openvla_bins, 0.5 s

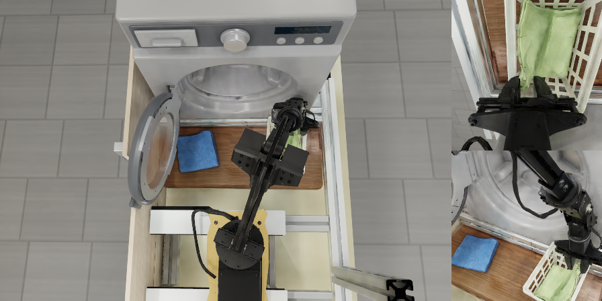R 178 -50 936, 21 24 95, -97 -2 22, 16. Camera 965, -4 -24 -97

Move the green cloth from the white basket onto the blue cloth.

120 119 111 132 107 133 0
